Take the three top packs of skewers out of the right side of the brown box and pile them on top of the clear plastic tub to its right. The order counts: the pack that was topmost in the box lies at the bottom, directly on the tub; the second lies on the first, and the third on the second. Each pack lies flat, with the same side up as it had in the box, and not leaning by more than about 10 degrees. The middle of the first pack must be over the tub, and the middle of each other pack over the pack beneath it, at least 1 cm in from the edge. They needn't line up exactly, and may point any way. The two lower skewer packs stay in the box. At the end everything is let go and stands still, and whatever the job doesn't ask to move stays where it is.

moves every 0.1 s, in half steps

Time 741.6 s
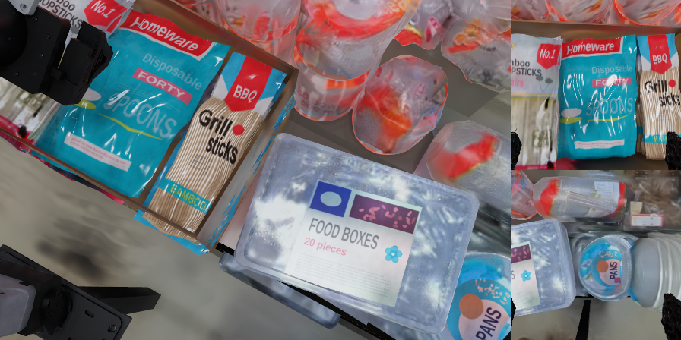C578 R574621244522588542587501450094 L454622309524589539587498450094

L520520490489500501494
L538540482479500499494
L555558476469500500500
L559566471464498499500
L553560472467496500500
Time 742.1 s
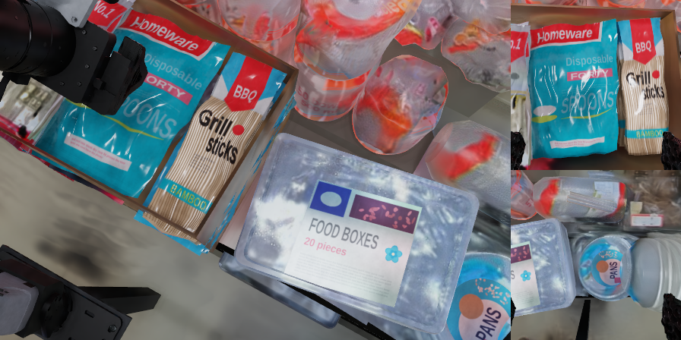C578 R574621244522588542587501450094 L463631306525593526585492448089

L551560469467494500500
L551562469466494499500
L554562469465496497500
L555568471465496497500
L557568475467496496500
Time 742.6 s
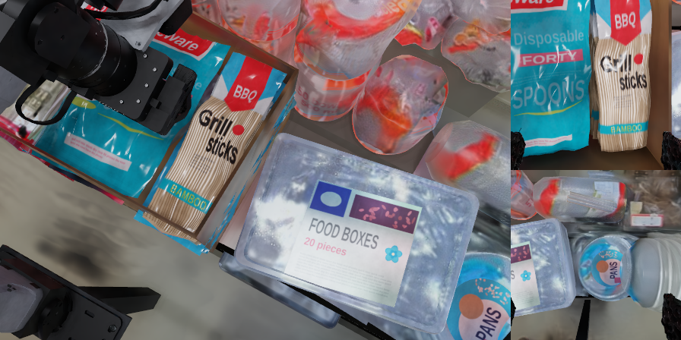C578 R574621244522588542587501450094 L472644301522597506586484452089

L554566474471496494500
L542548482477496493500
L534540484481498493500
L530534488484498494500
L528536484482498495500
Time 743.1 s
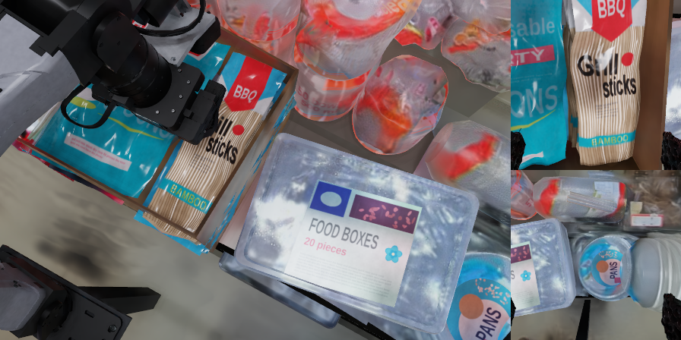C578 R574621244522588542587501450094 L478653298523597495586478455089

L525534483485500496500
L522528485485500496500
L519522484488500497500
L518520487488500497500
L516522483488500497500
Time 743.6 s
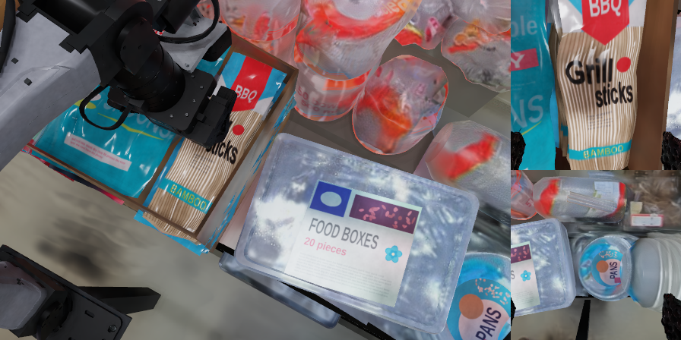C578 R574621244522588542587501450094 L480658298524597491586475456089

L515522484488500497500
L515522484488500497500
L513514485488500499500
L511508486490500498500
L508506485491500500500
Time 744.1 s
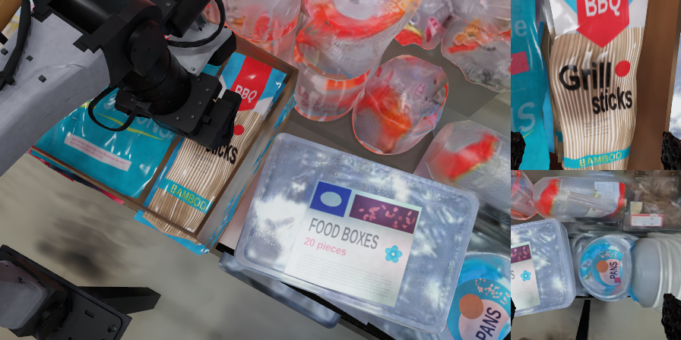C578 R574621244522588542587501450094 L482661297524596489586474457089

L506504486491500500500
L506504486491500500500
L505504487491500500500
L506502488493500499500
L503500492
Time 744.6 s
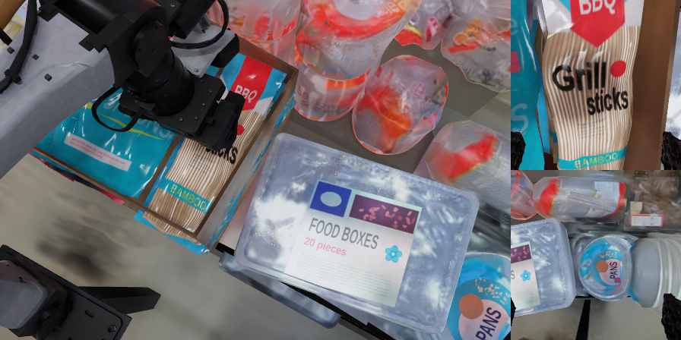C578 R574621244522588542587501450094 L483661297525596487586472458089

L502498495
L498500496
L498500496
hold
hold
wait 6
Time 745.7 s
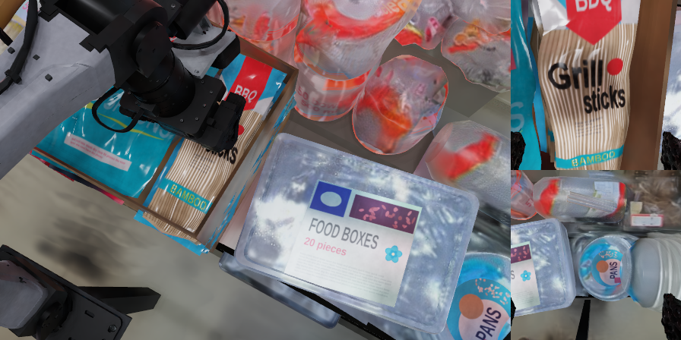C578 R574621244522588542587501450094 L483661296525596486586471458089

hold
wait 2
L505524496
L508548489
L513566489
L519560502507500497500
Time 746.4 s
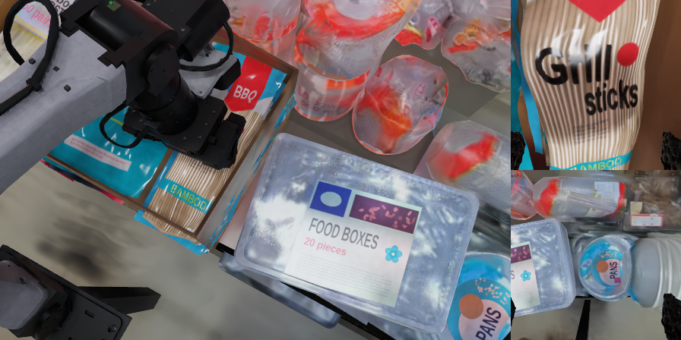C578 R574621244522588542587501450094 L482668292522596481587472459089

L523542516510500493500
L522536523512498492500
L518534523510498493500
L516532519508500494500
L517526516508500494500
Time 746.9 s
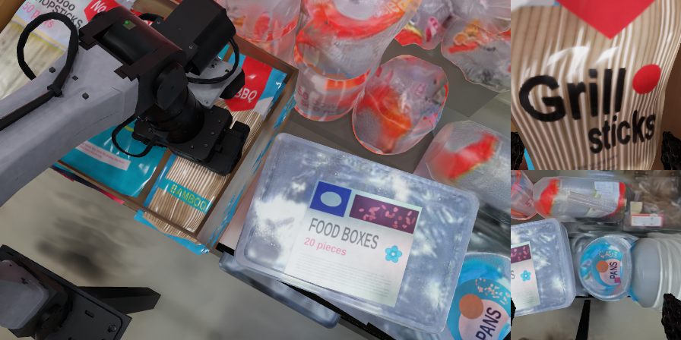C578 R574621244522588542587501450094 L483675292522596483587473458089

L514520515508500494500
L509512514510500502500
L505504515513500509500
L502498517518500518500
L498492519520500524500
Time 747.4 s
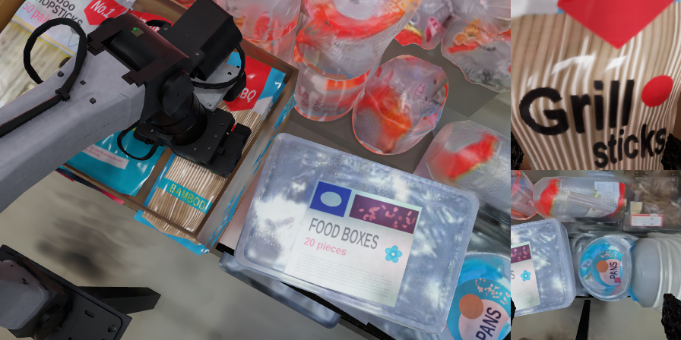C578 R574621244522588542587501450094 L483677293517598488588480456088

L501490515516500519500
L504494513510498511500
L507498510506498504500
L509500509
L511498510
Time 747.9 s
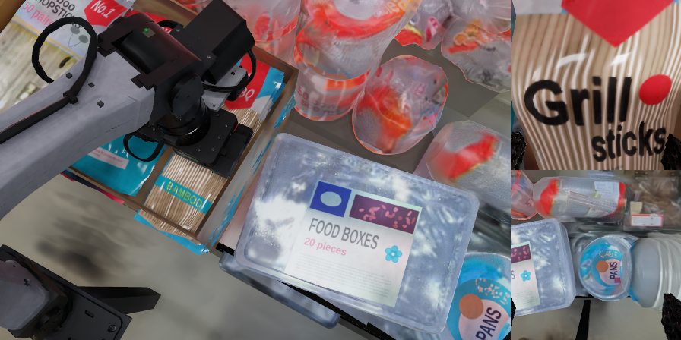C578 R574621244522588542587501450094 L482676294510599491589487456088

L511498510
L511498508
L511498508
L511498508
L510498506
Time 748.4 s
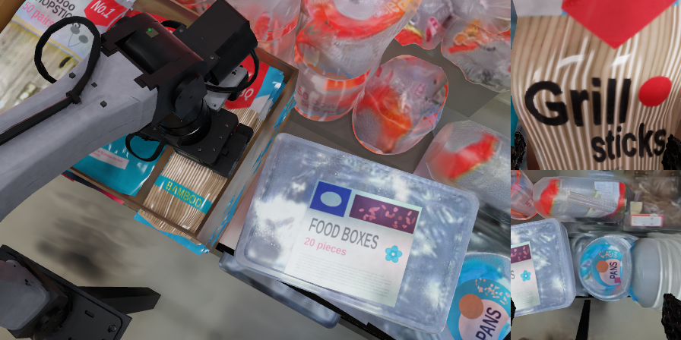C578 R574621244522588542587501450094 L482676294508599492589489456088

L509498505
L509498505
L509498505
L509498505
L508498503
L508498503
L508498503
L508498503
L508498503
L508498503
L508498503501498497494
L506498504501498497494
L504498505501500497488
L501500506501500497488
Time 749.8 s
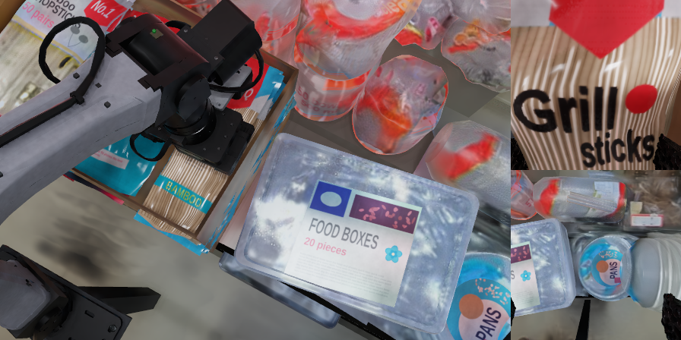C578 R574621244522588542587501450094 L484676295510599493589488456076

L495476503500500500488
L484454499499500503488
L482428495498502505488
L475412485495502509494
L466404476491502513494
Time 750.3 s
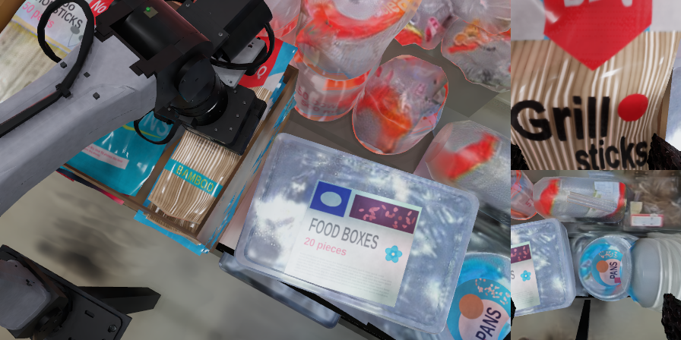C578 R574621244522588542587501450094 L489665299517598498588484456071

L460404468490502516494
L454440464486502518504
L453476463485502519500
L450504464484502521500
L452506470487502519500
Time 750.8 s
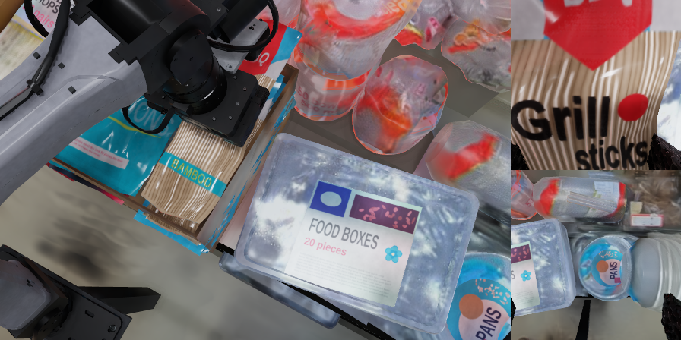C578 R574621244522588542587501450094 L489655298517599497588484456071

L457504476490502516500
L461502479492502515500
L464502482494502514500
L469500486494500512500
L476500492497502508500
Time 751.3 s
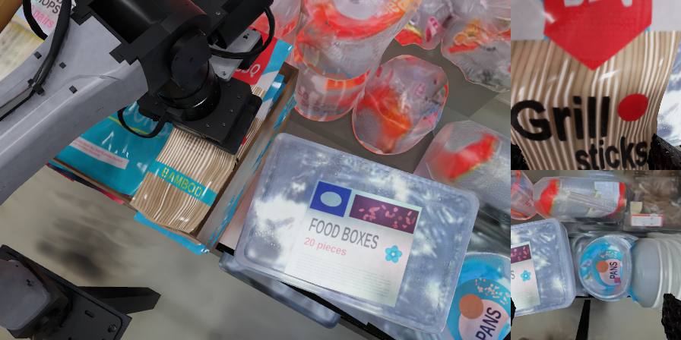C578 R574621244522588542587501450094 L486655295512599492589486456071

L484500494
L490498498
L492498502
L495498503
L496498502
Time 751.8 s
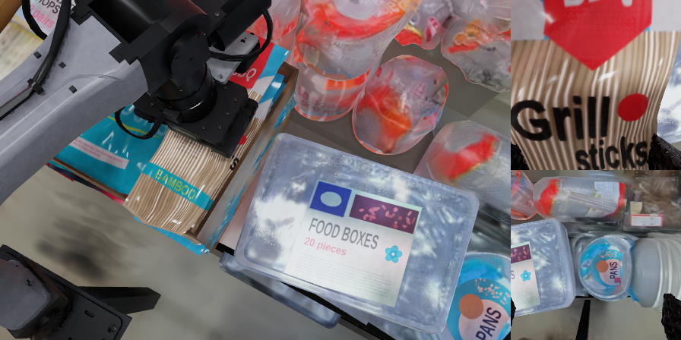C578 R574621244522588542587501450094 L485655294510599492588487455071

hold
hold
hold
hold
hold
hold
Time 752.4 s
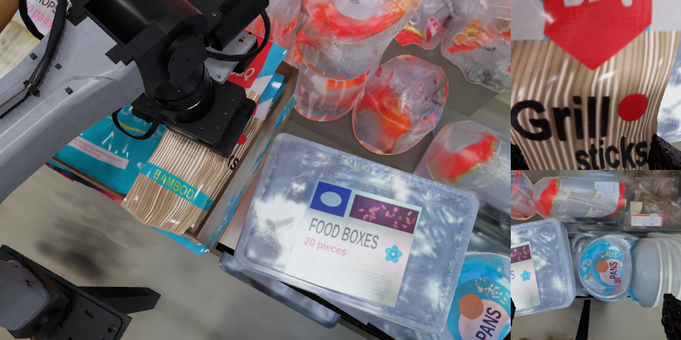C578 R574621244522588542587501450094 L485655294510599492588487455071

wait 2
L525498483
L549498463499498498500
L550496465
L562496459500498496500
L569494460499494494500
L583494456499492494500
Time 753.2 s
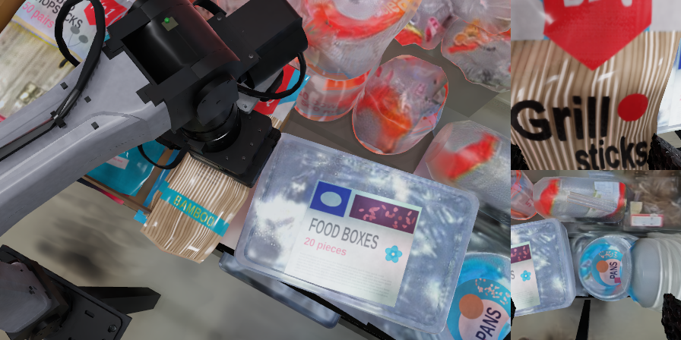C578 R574621244522588542587501450094 L492654285509599491588488453071

L574494469500494491500
L579502475499492494500
L585512474498490496500
L601516469499492498500
L584514473499494498500
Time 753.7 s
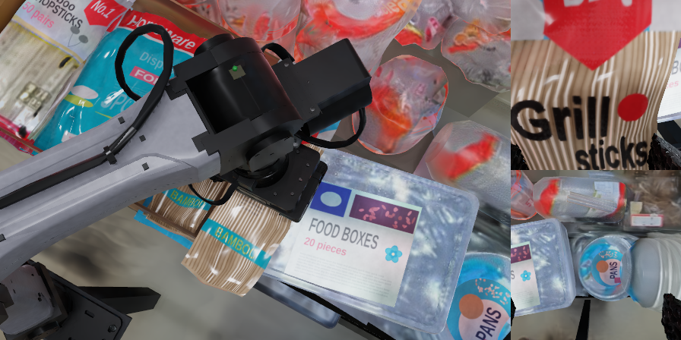C578 R574621244522588542587501450094 L504654277510599491587487453071

L583522478502492499500
L583532480504492500500
L592540475505492502500
L579536480503494501500
L578540482504494500500
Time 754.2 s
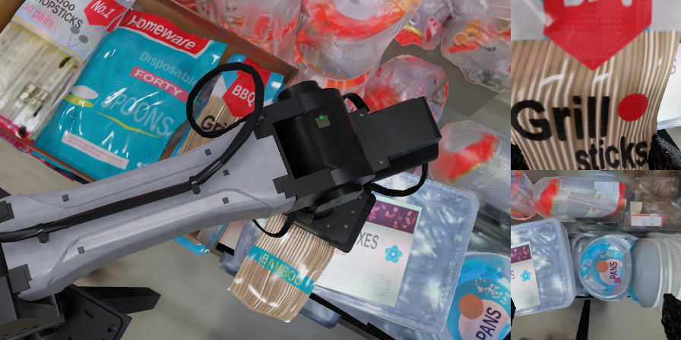C578 R574621244522588542587501450094 L516659270507599491588490453071

L577544485507492501500
L580550481508494503500
L575550480506496504500
L560548487504496500500
L547546495504494498500
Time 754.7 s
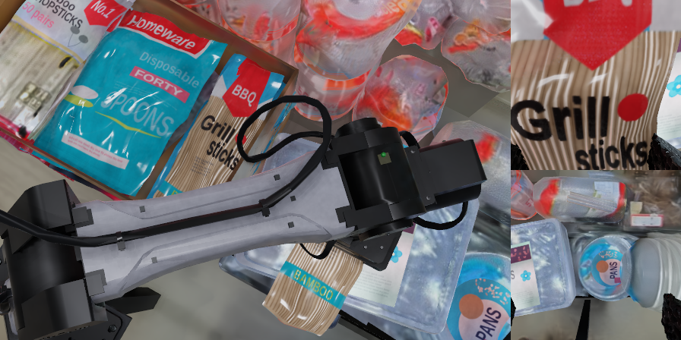C578 R574621244522588542587501450094 L525666267505600494588493454071

L539544499504494498500
L534546497
L530550492
L525550492
L522550491
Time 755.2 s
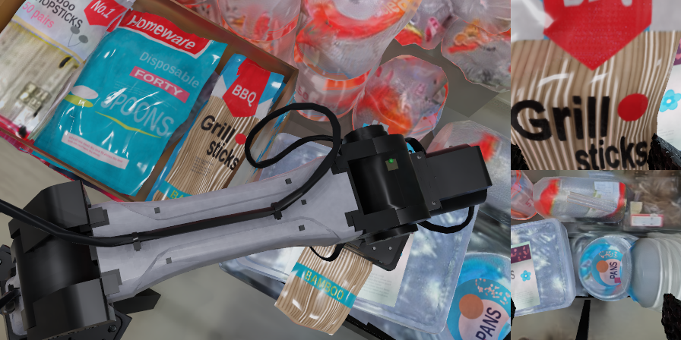C578 R574621244522588542587501450094 L528669267506600495589492455071

L523550493
L522550491
L521546492
L517542494
L515536495
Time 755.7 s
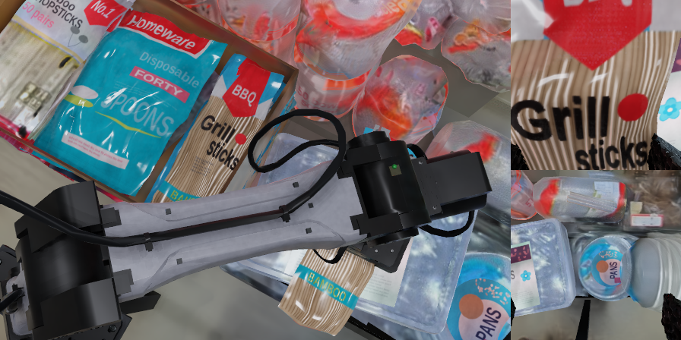C578 R574621244522588542587501450094 L529672266507600495589492455071

L515534495
L515534495
L513534494
L511528495
L508514498
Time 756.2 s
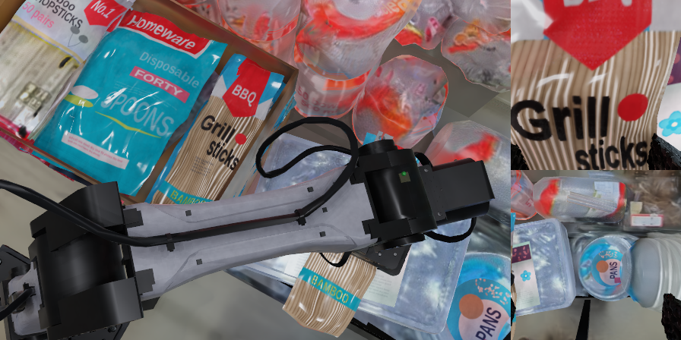C578 R574621244522588542587501450094 L530676266505600495589494455071

L504504500
L502502499
L502502499
L502502499501500502518
L502500499501500502518
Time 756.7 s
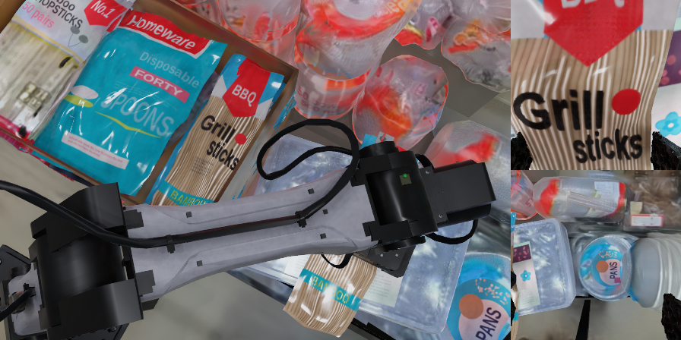C578 R574621244522588542587501450094 L531675265506600496589493456082

L495470504500500500512
L483440510
L450416531496500497500
L418404546495502494500
L393412554494502492500
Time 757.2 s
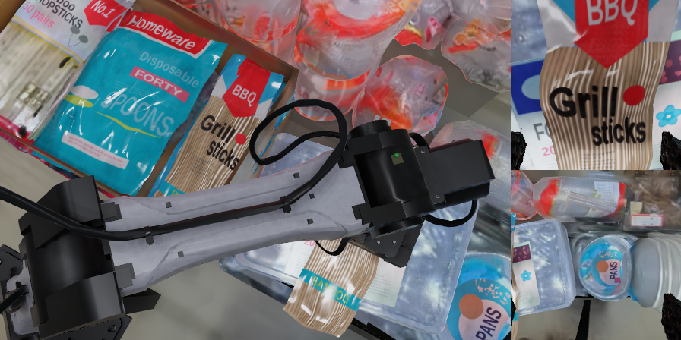C578 R574621244522588542587501450094 L527669271507600496590492457088

L392414548491504486500
L405424533490508485500
L435446512490510489500
L435462512490510489500
L427470515490510489500
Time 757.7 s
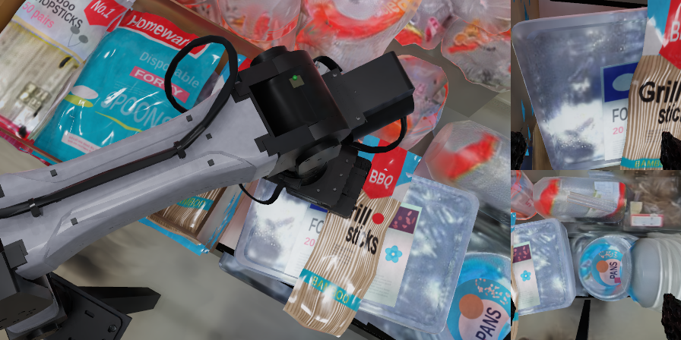C578 R574621244522588542587501450094 L512661280511599493590487459088

L415468521490510485500
L439460521494508483500
L443466516495510480500
L430480520496510487500
L423488524495510485500
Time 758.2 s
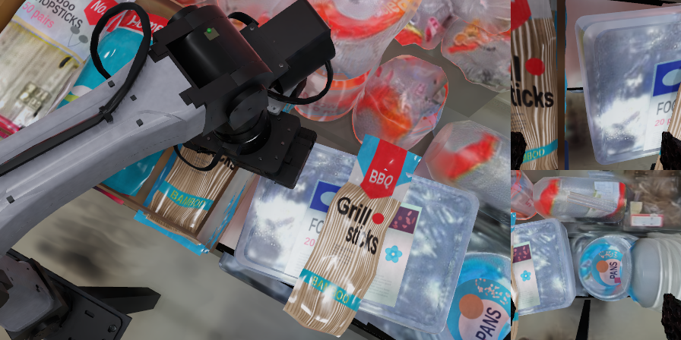C578 R574621244522588542587501450094 L498661288515598489590482461088

L443480521498510483500
L459478511500512482500
L468478507500512482500
L469482504500510482500
L472480507500508482500
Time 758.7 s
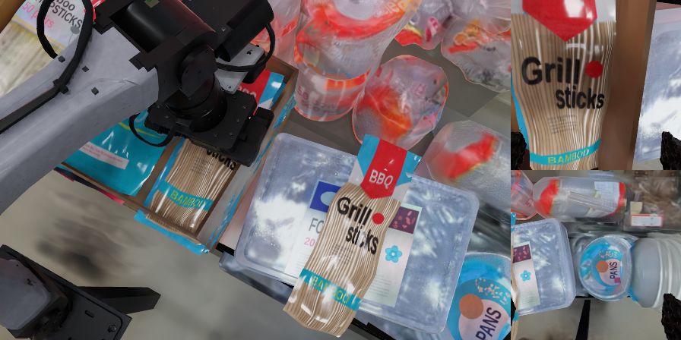C578 R574621244522588542587501450094 L488663293517598486589479460088

L478478504503508483500
L487476500503508483500
L488476497503508483500
L488476497501506484500
L488476499502506486500
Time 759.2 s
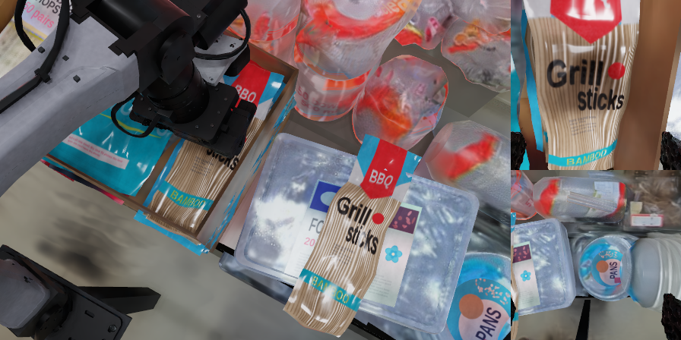C578 R574621244522588542587501450094 L484664295519597485588477460088

L488478499502506486500
L493478495502506486500
L496476491502504486500
L499474489503504488500
L502474490505504487500
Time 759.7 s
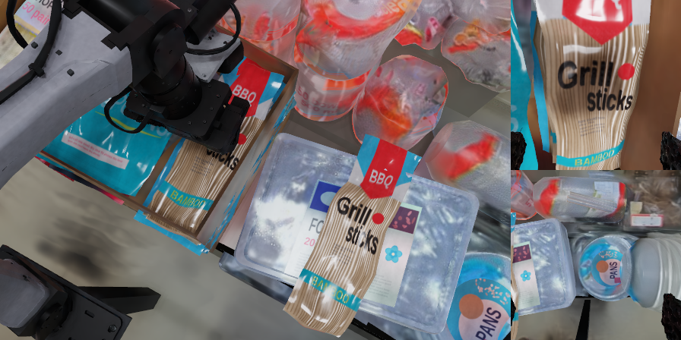C578 R574621244522588542587501450094 L483664296519597485588476459088

L502474490505504487500
L502472490505504487500
L503476492503502488500
L502486495501502493500
L501498497
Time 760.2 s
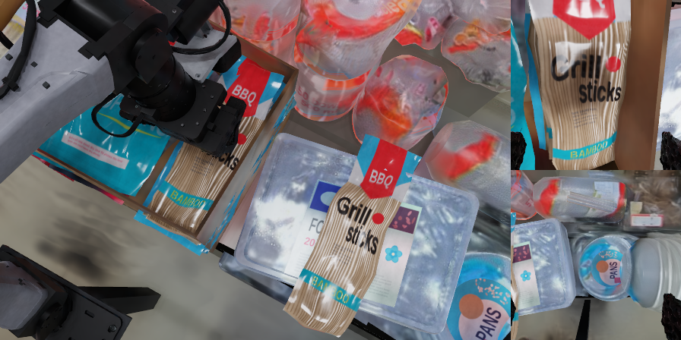C578 R574621244522588542587501450094 L483661295525596487586472457088

hold
hold
hold
hold
L503526501
L507548501
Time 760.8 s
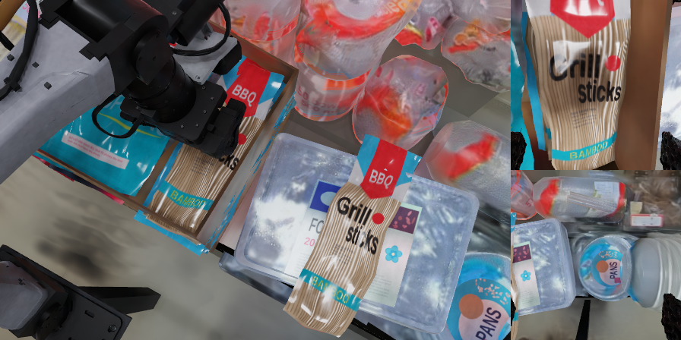C578 R574621244522588542587501450094 L483661295525596486586472457088

L512566501
L520568504
L520548510
L521546512
L522546509
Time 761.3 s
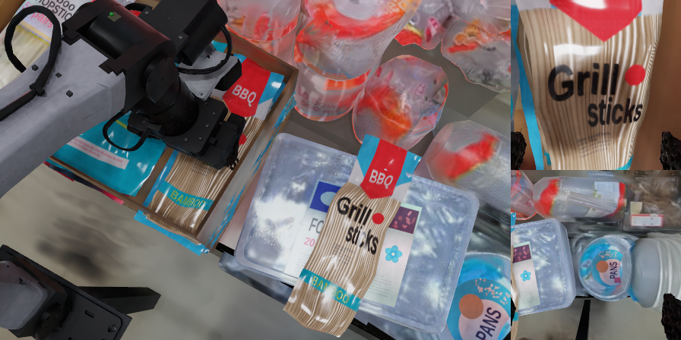C578 R574621244522588542587501450094 L483672294525596486586471457088

L518542505
L515540504
L513536505
L512536506
L509534505
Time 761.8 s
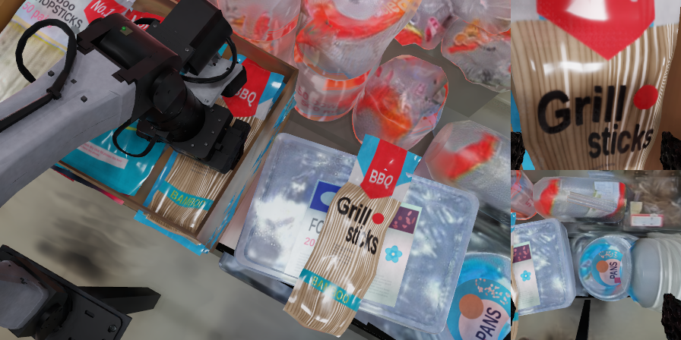C578 R574621244522588542587501450094 L484677294526596487585471456088

L503524505501496511500
L496516506505496520500
L488508508509496529500
L484502512515496535500
L487500511511496528500
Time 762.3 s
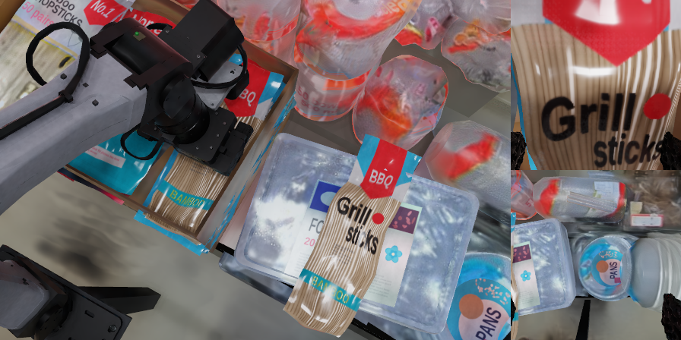C578 R574621244522588542587501450094 L484679295519598490587479455088

L491502509506496522500
L495504504502494514500
L497504504502496513500
L500504504501496511500
L499504503501498511500
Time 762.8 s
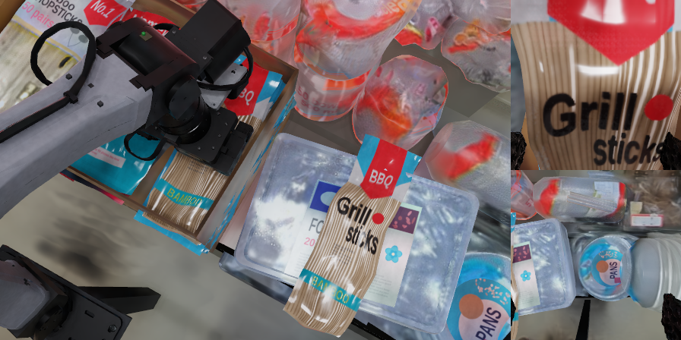C578 R574621244522588542587501450094 L483678295513599493588485455088

L501504502499498507500
hold
L504502500
L504502500
L504500500
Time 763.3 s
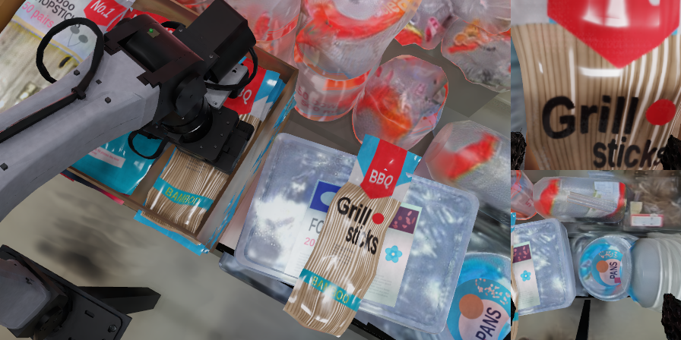C578 R574621244522588542587501450094 L482679296510599493589488456088

L504500500
L504500500
L503500501502500499494
L503500501502500499494
L502500504502500499488
L500500504501500497488
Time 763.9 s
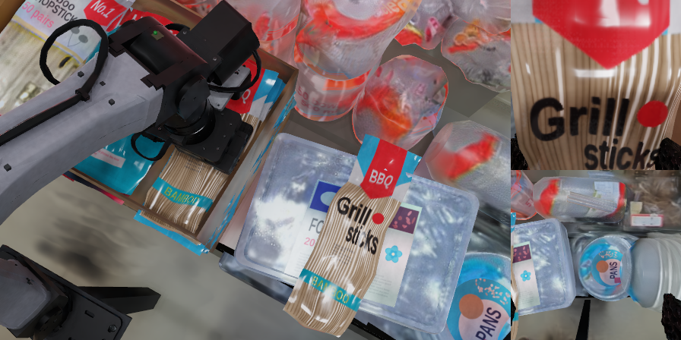C578 R574621244522588542587501450094 L483679295510599493589488456076

L496472502502500499488
L492446502502500499488
L493414499500500500488
L493390495500500500494
L488380488499500503494
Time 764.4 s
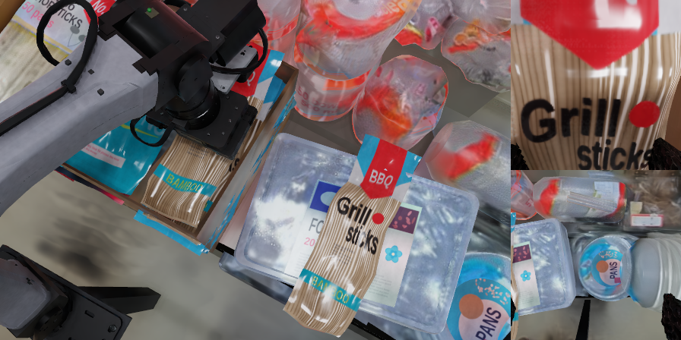C578 R574621244522588542587501450094 L486668298513599495589487456071

L483380479495500504494
L476416474495500507504
L473454471493500508500
L470486470491500509500
L476490478495500507500
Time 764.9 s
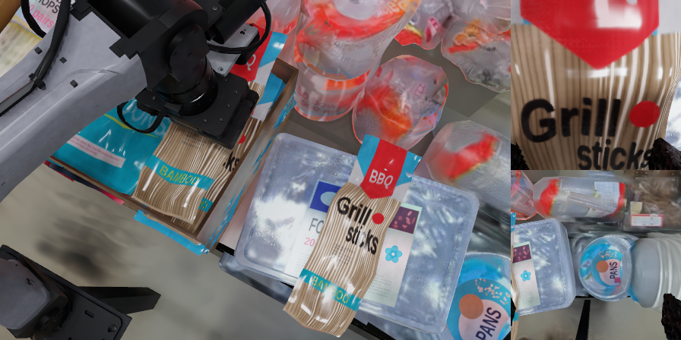C578 R574621244522588542587501450094 L486656297512599494589487456071

L481490485
L485490487
L488490488
L491488491
L493490495
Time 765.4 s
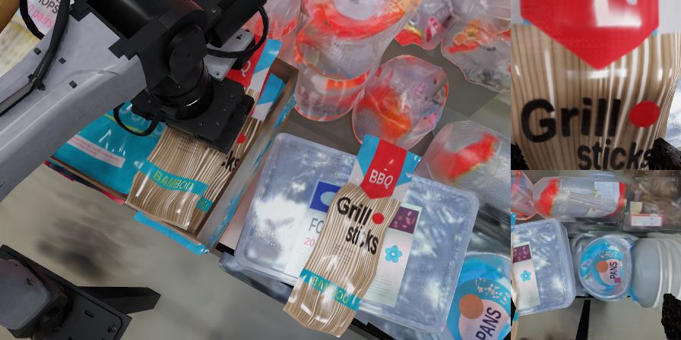C578 R574621244522588542587501450094 L484656295510599492589488457071

L496490497
L497494499
hold
hold
hold
L525500483499500498500
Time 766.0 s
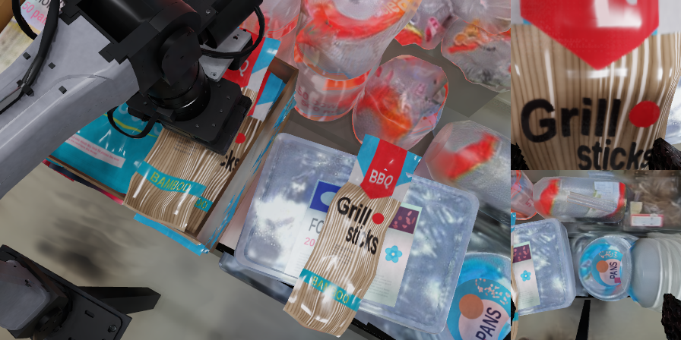C578 R574621244522588542587501450094 L484655295510599493589488456071

L547498464
L547498464
L554498465498498496500
L562496468499494494500
L575496462499492494500
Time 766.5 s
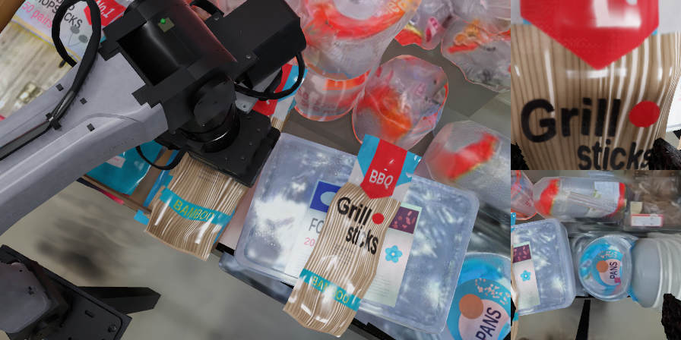C578 R574621244522588542587501450094 L491654286510599492588488454071

L565498473500494496500
L570508480500492496500
L577516481499492498500
L592520474499492498500
L577518481499494498500
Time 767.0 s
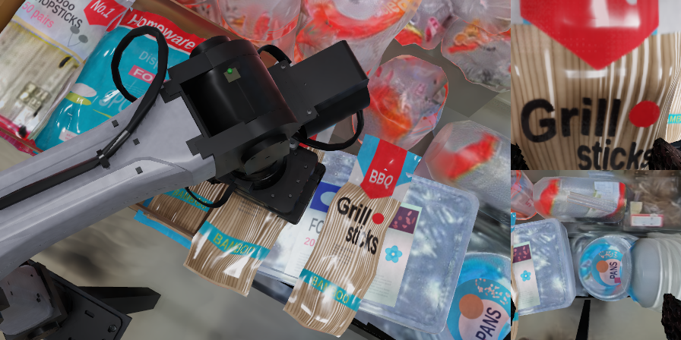C578 R574621244522588542587501450094 L504654276510599491587487453071

L574524484502492499500
L580532486503492501500
L592538480504492503500
L575536486504494503500
L572542488506494504500
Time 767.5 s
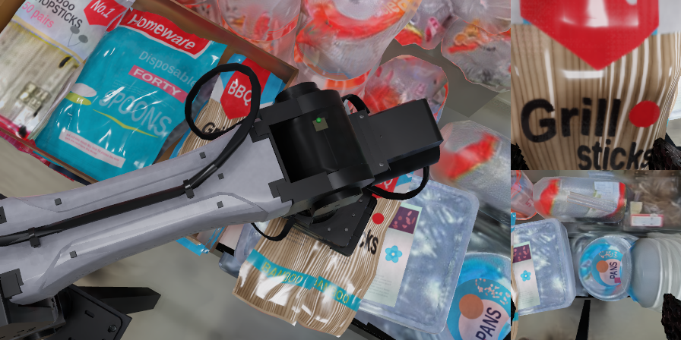C578 R574621244522588542587501450094 L516658269508599491588488453071

L570544493508492503500
L575548490509494505500
L568548489508496503500
L554550496507496501500
L541548507507494501500
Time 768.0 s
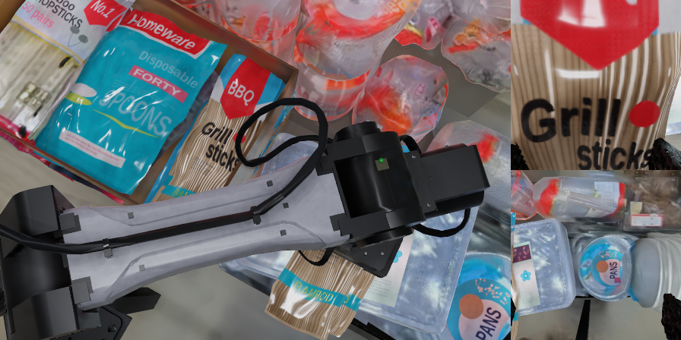C578 R574621244522588542587501450094 L524663265505600493588492454071

L537548511506494499500
L534550510505496502500
L530550508
L525550506
L525548506
